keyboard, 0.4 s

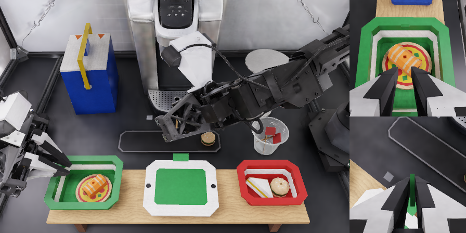R 9 424 392, -45 72 53, 78 3 62, 4. L -222 494 318, 79 62 1, 1 0 -100, 14. Camera 668, -1 74 68, 100 1 0

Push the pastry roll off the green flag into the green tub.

R> d96 f31 w41 e28 x4 L> w1 x1
